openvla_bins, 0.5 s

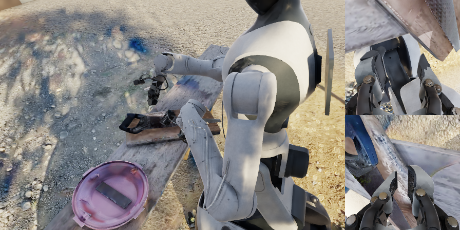R -125 -64 1240, -33 89 31, 36 -19 91, 15. L 72 82 1017, 2 33 94, 54 -80 27, 45. Camera 849, 0 -75 -66

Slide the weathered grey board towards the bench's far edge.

128 128 128 128 128 128 29 160 132 151 125 137 115 30
